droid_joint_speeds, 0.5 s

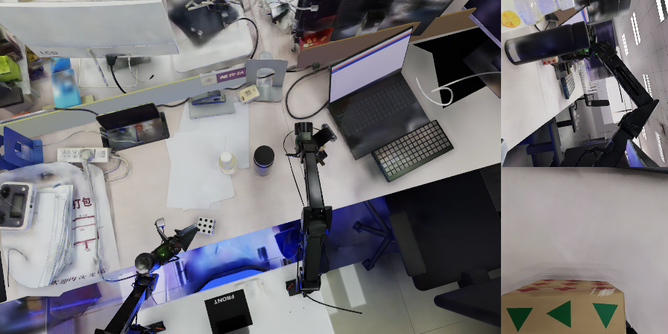R joints -13 132 111 -51 23 55, 482 -498 35, 15 -44 -88, -96 -29 -2, 57. L joints -30 86 31 54 37 -73, 300 13 188, 40 -92 -4, -22 -13 97, 87. Camera 206 -150 1444, 19 -6 -98, -29 -96 0

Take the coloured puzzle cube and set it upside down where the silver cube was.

[0.00, 0.00, 0.00, 0.00, -0.01, -0.01, 0.00, 0.00, 0.00, 0.00, 0.00, 0.00, 0.00, 0.00]
